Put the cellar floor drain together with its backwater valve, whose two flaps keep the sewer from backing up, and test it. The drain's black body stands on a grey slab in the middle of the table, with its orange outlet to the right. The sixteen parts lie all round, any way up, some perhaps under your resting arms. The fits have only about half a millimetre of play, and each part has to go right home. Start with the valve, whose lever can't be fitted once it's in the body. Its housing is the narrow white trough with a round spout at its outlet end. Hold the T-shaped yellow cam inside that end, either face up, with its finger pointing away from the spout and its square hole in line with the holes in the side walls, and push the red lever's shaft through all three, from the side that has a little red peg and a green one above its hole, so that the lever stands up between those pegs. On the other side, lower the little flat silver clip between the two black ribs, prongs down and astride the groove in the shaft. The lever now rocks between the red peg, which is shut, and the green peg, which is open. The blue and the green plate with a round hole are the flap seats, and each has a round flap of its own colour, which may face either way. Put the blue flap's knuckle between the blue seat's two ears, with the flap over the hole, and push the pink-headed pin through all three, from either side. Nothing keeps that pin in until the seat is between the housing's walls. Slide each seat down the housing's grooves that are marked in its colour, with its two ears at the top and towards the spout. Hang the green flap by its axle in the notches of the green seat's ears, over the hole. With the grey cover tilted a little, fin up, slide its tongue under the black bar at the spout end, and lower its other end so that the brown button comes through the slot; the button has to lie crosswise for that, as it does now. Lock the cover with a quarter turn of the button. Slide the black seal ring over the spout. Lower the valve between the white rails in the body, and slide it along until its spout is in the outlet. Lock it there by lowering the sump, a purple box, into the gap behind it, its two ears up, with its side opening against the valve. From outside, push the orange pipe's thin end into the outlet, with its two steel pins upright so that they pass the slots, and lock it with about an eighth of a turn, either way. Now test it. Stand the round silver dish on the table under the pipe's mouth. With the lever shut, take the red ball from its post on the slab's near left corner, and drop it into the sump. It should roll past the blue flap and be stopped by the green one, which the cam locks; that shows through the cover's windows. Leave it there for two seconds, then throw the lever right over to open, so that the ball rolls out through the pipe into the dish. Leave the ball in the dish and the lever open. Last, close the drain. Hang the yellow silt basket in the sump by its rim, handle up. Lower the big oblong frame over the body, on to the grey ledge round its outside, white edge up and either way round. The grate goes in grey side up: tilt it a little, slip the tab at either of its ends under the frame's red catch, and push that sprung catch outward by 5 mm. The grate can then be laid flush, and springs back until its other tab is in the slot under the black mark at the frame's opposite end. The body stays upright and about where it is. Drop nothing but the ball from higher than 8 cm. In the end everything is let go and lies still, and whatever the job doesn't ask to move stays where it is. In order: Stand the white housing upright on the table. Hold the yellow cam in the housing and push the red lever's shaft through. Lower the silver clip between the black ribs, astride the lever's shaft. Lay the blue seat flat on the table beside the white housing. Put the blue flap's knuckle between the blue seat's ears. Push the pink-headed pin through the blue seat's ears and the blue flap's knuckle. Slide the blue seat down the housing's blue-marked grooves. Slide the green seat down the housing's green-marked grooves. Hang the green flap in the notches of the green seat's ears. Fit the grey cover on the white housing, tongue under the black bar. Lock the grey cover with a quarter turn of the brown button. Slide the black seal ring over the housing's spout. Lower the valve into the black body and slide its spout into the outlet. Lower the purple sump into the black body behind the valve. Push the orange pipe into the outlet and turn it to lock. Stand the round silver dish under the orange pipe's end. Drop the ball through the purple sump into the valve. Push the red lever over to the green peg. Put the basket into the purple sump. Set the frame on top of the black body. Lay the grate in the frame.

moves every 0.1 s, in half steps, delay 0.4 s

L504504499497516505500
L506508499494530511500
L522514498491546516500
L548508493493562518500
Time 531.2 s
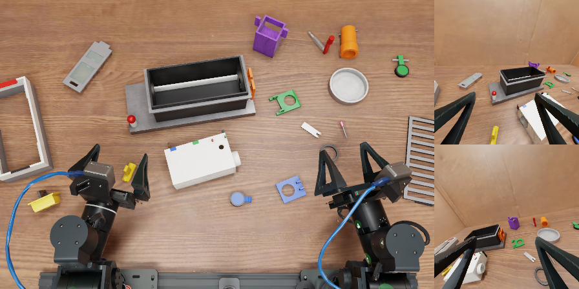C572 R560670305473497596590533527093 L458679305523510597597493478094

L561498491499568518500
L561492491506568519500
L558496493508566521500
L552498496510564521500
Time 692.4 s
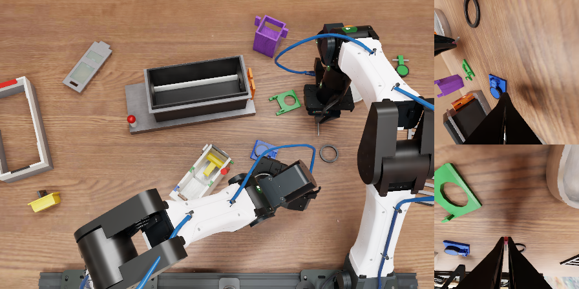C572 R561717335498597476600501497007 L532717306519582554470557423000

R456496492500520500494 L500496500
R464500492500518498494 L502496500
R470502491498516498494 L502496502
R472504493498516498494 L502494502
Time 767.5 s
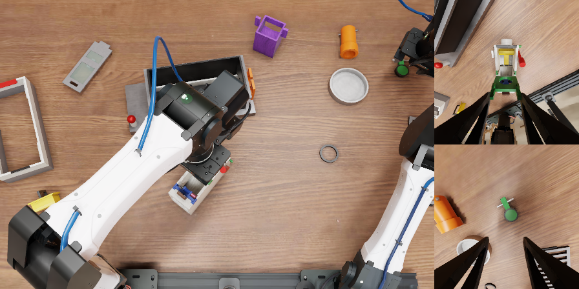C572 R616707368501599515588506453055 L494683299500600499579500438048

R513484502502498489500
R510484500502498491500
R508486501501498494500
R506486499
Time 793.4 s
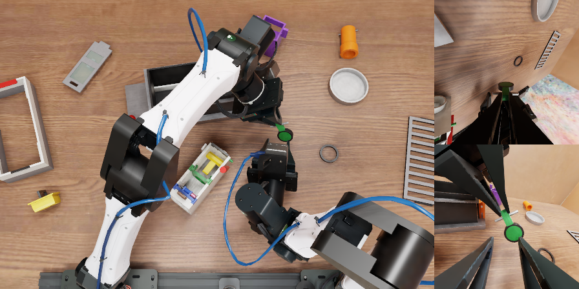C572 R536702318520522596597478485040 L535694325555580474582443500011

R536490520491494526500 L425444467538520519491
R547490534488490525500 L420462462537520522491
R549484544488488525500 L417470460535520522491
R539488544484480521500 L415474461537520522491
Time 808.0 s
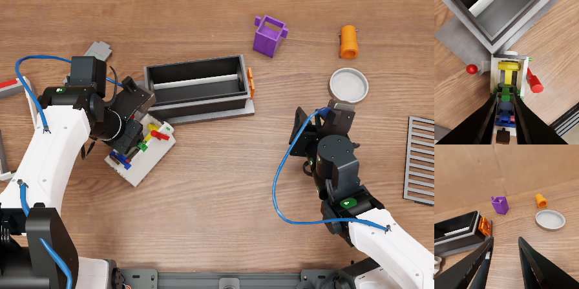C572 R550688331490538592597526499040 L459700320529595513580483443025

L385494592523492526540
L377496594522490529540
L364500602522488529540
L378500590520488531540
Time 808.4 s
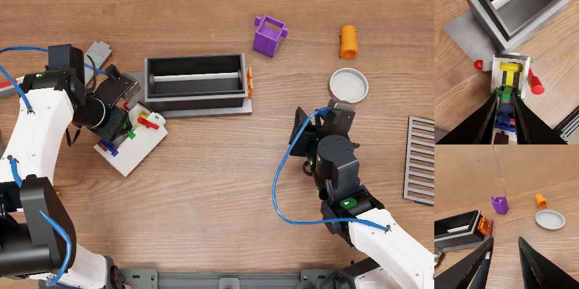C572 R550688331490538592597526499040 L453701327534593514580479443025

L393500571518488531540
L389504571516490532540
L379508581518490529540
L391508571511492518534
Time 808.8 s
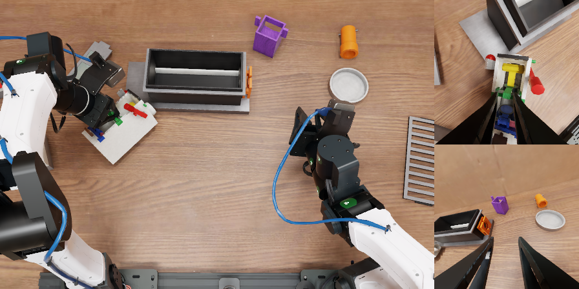C572 R550688331490538592597526499040 L446701333536592516579479442025

L428502552510498510520
L448496550511502506509
L458494546513502504500
L459496544513500502500
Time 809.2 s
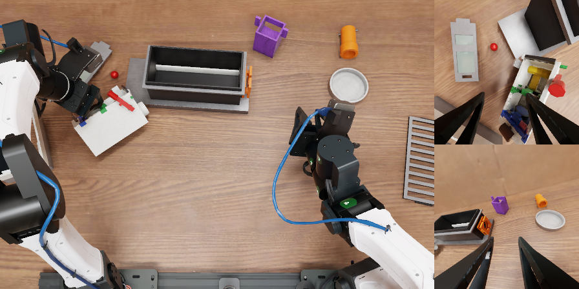C572 R550688331490538592597526499040 L430703345524594524585492448071

L464498539512500500500
L470494538514500499500
L476490537514502499500
L482488534512502500500
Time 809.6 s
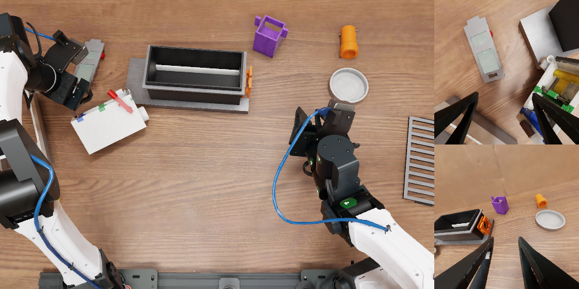C572 R550688331490538592597526499040 L422705350521594527586495449085

L482488534512502500500
L481490532512502498500
L479490532512502498500
L483490528512502498500
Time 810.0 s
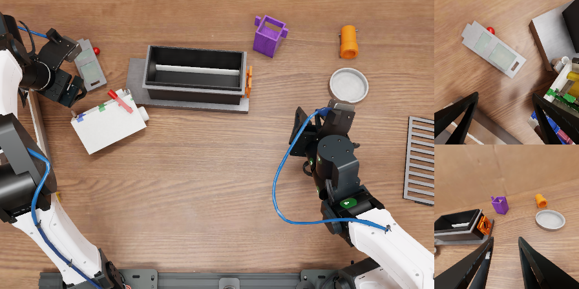C572 R550688331490538592597526499040 L418707353520594529587496450085

L488488525512502498500
L492486522512502498500
L494486521510504498500
L493486518508502499500
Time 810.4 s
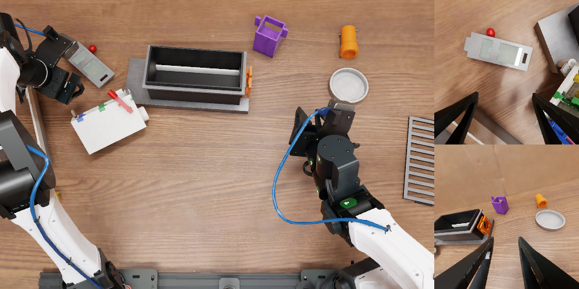C572 R550688331490538592597526499040 L416707355520593530587497451085

L493486518508502499500
L496490513508502499500
L498494509
L501498506
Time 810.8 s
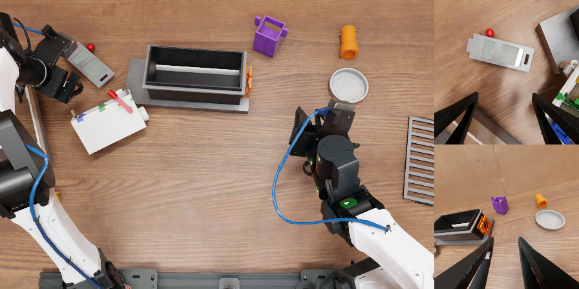C572 R550688331490538592597526499040 L415707356520593531587498451085

L500498502
hold
hold
L509474494491510504460
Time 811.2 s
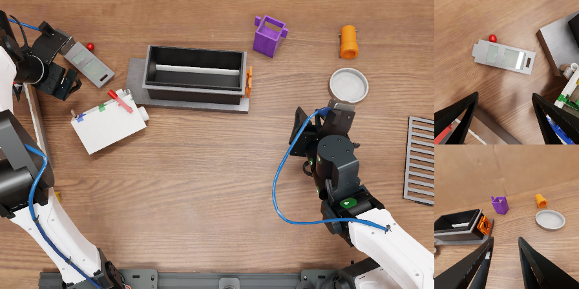C572 R550688331490538592597526499040 L415706358521592534587499450085

L520450488481520508460
L536442477478530512472
L547450469479536518489
L560470452477538517495
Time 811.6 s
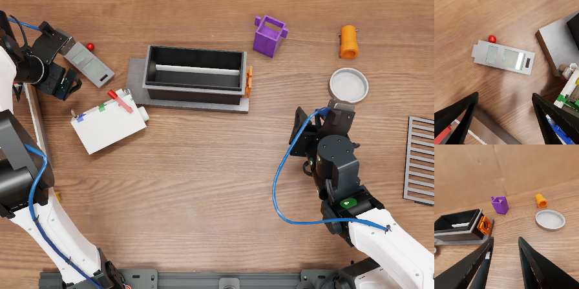C572 R550688331490538592597526499040 L415705358522592533586498449074

L561480444477538517500
L540484454482528515500
L534478453486526515500
L531472448486524515500
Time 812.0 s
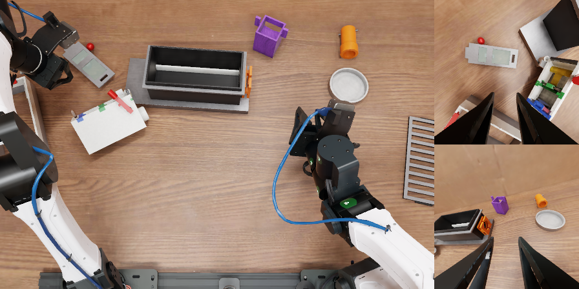C572 R550688331490538592597526499040 L420696353523595519579493439035

L535468445486526513500
L527470456492520512500
L521474460494518509500
L518478454490518510500
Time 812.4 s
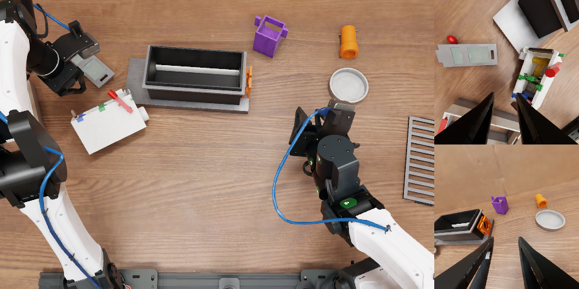C572 R550688331490538592597526499040 L427696347521598504569488429035

L519480450487518508500
L520482456490518510500
L519482460491516508500
L514480463493514507500
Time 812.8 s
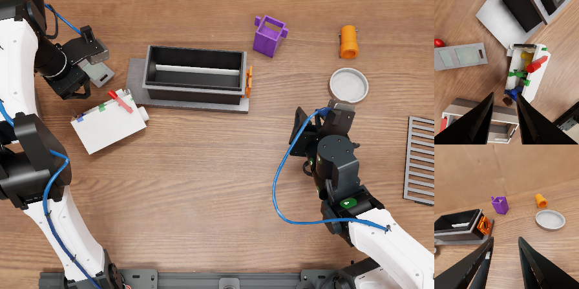C572 R550688331490538592597526499040 L431694343518598498563487423035

L514482463489518508500
L513484461485522509500
L514486465484526511500
L510486478490522510500
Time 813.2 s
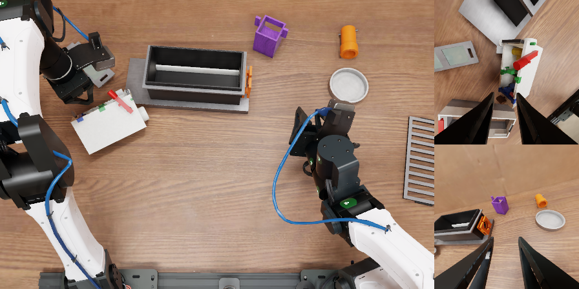C572 R550688331490538592597526499040 L433694339516598492558484420035

L504492487496514509500
L502498487495508507500
L502500487495506505500
L502500487495506505500
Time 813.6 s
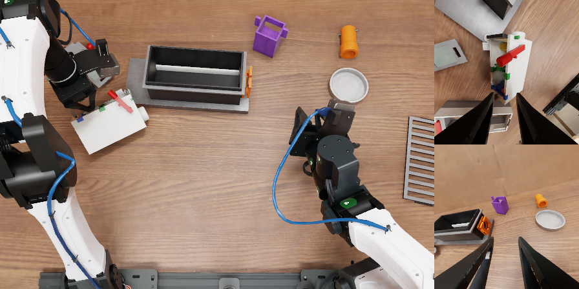C572 R550688331490538592597526499040 L435693335514598485552479417035

L502500487495506505500
L504500489494504503500
L504500491
L501500494
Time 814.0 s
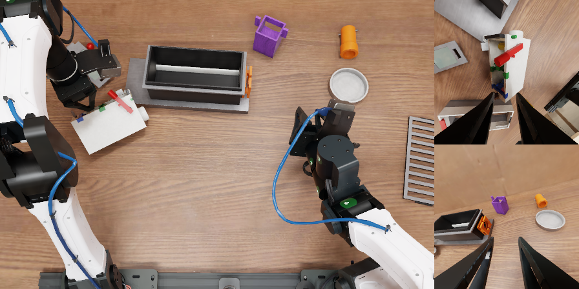C572 R550688331490538592597526499040 L435692335512598484549480415035

L499500496
hold
hold
hold
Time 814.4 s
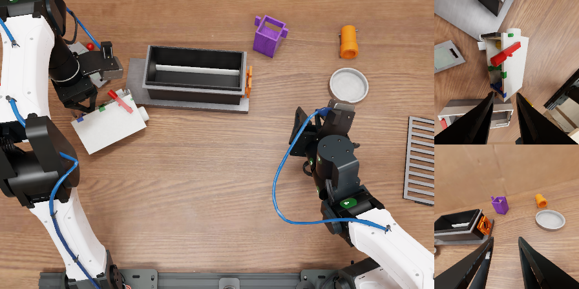C572 R550688331490538592597526499040 L435692334510598482547479414035

hold
L501510496
L503520493
L502528491
L501524494
L501518496
L501512496506498501500
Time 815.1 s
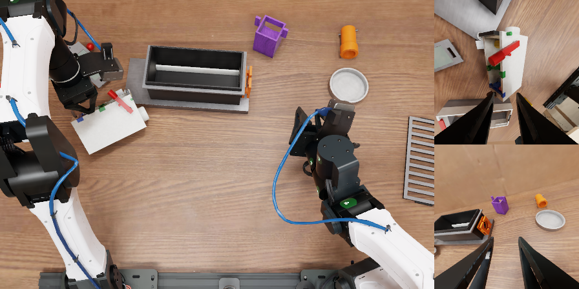C572 R550688331490538592597526499040 L435693333510597480547478415035

L500500500508498501500
L500494500508498501500
L501494504510498500500
L501496504510498500500
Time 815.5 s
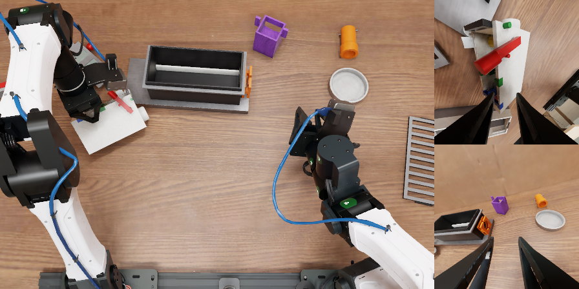C572 R550688331490538592597526499040 L435699331511597477547475415035

L502498502508498501500
L502496502508498501500
L503496504508498501500
L501492504510498500500
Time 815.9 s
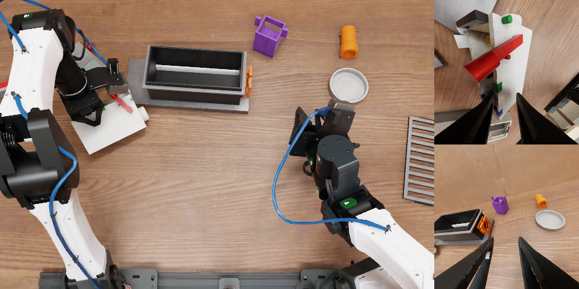C572 R550688331490538592597526499040 L436702330511597477547474415035

L501486506510498500500
L501482506508498501500
L501482508510498500500
L502482510511498502500
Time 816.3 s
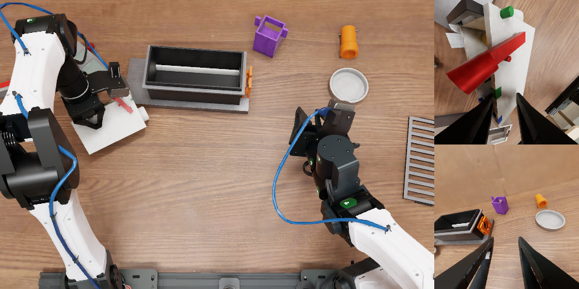C572 R550688331490538592597526499040 L436705329511597476547474416035

L501482508510498500500
L501484506506498501500
L503492504
hold
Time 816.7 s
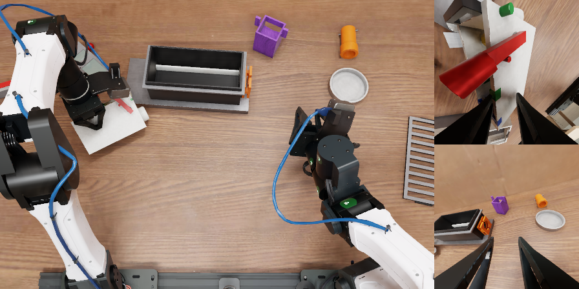C572 R550688331490538592597526500040 L436705329511597476547474416035

hold
hold
hold
hold
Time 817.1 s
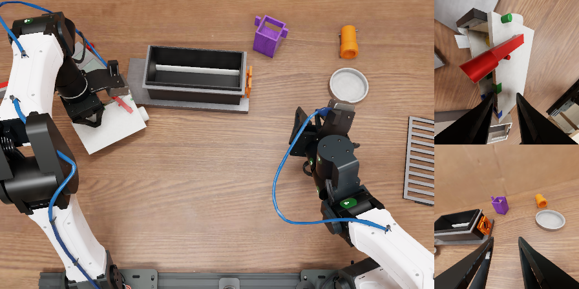C572 R550688331490538592597526500040 L436703330510597480547478415035

L504500497502500500500
L507496493
L508496490
L508494486504500499500
L507494484504500501500
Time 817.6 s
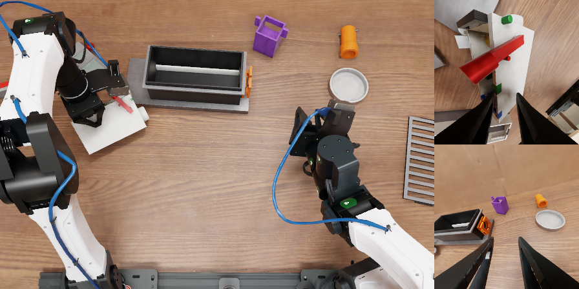C572 R550688331490538592597526500040 L436703330510597480548478415035

L507494484
L507496482502500502500
L507498482
L507498482502500502500
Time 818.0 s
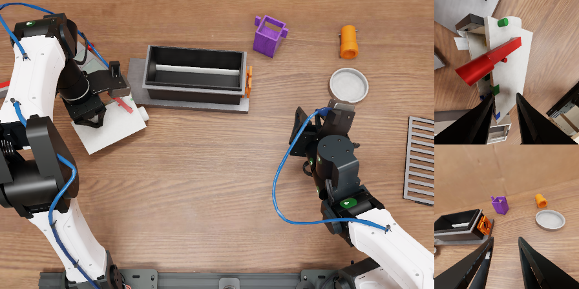C572 R550688331490538592597526500040 L437703329510598482548480415035

L507498482503500504500
L507500482505500505500
L507500482
L505502483505500505500
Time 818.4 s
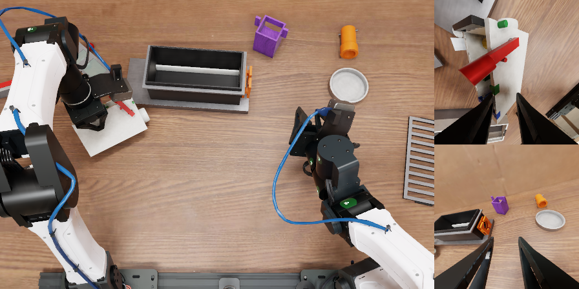C572 R550688331490538592597526500040 L438702327509598484548482414035

L503504483505500507500
L501504482503500508500
L501506482503500508500
L499508482503500508500
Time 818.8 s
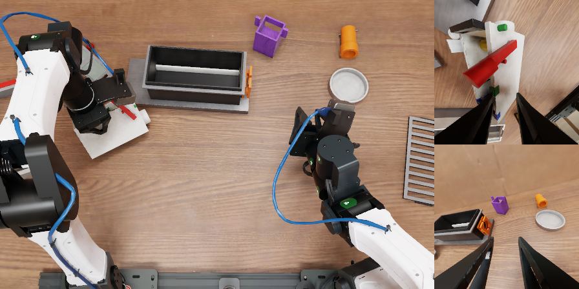C572 R550688331490538592597526500040 L440702326508599488548486413035

L499508484501500506500
L499508484501500506500
L499510484503500508500
L497508484501500506500
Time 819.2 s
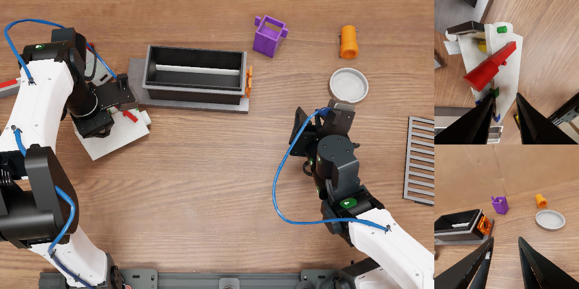C572 R550688331490538592597526500040 L441702324507599492548490413035

L497506484501500506500
L496506491505498507500
L496506491505498507500
L498504488503498508500
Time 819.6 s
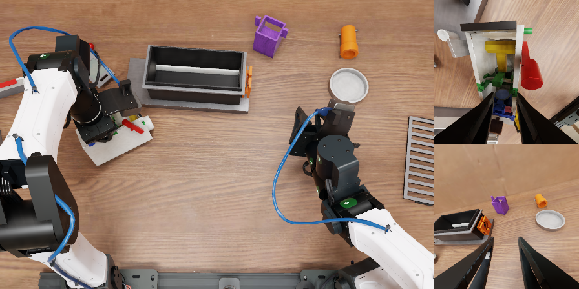C572 R550688331490538592597526500040 L442703321505600494548492412035

L497508486503498508500
L497510486501500506500
L499510484501500506500
L499510484501500506500
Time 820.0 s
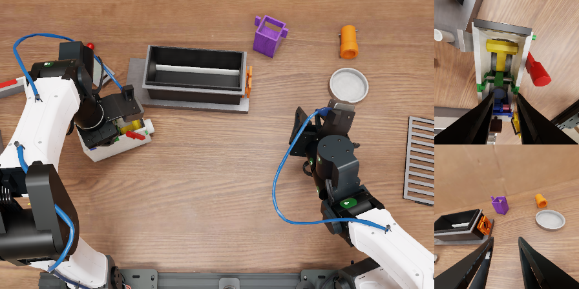C572 R550688331490538592597526500040 L443704320504600497548495412035

L497510484501500506500
L497508484499498506500
L499506482499498506500
L499506484
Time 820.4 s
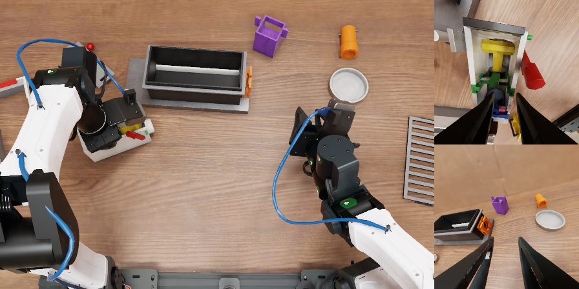C572 R550688331490538592597526500040 L444705318503600499548498412035

L499504486
L499504484
L499506484
L496504491
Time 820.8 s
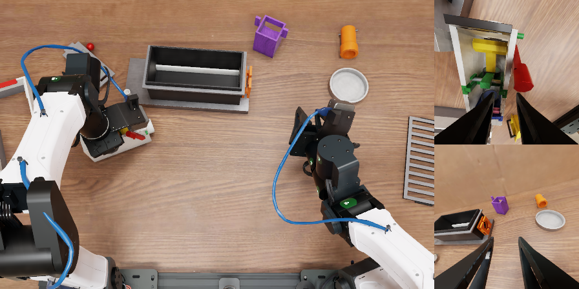C572 R550688331490538592597526500040 L445706316502600500548499412035

L493504495
L493506495
L493506495
L493506495
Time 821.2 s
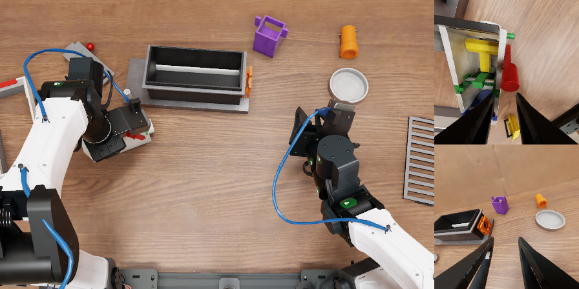C572 R550688331490538592597526500040 L446705315502600500548499412035

L493504497
L495502497
hold
hold
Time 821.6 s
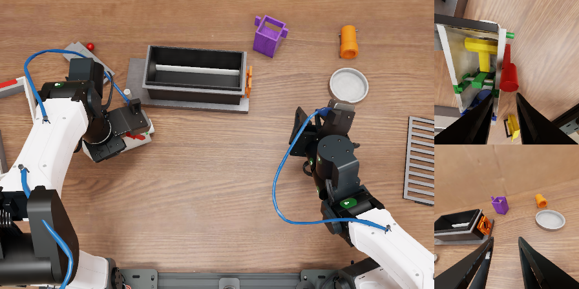C572 R550688331490538592597526500040 L446706314502600500549499413035

hold
hold
L496502503500506500500
L491502506500510500500
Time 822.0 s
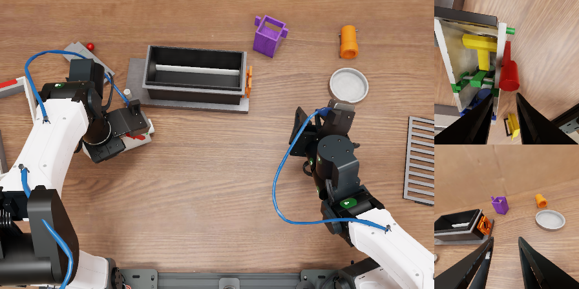C572 R550688331490538592597526500040 L445706314500600500549500413035

L488504510500514500500
L486504513500516500500
L482504515500516500500
L479506518498516500500
L483506517498512500500
L487504519500508500500
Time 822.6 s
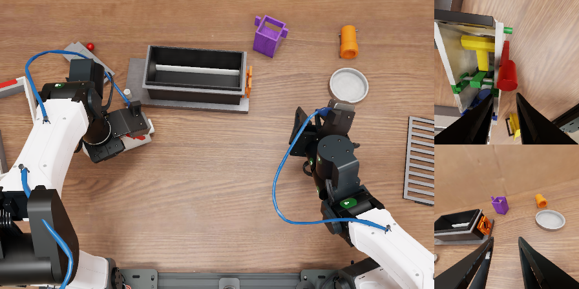C572 R550688331490538592597526500040 L445706314500600500545500411035

L489498520
L491498520
L491498518
L491498520
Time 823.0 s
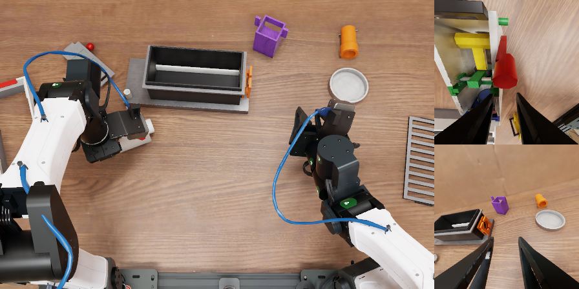C572 R550688331490538592597526500040 L444707314500600499539499408035

L493500516
L496500509
hold
hold
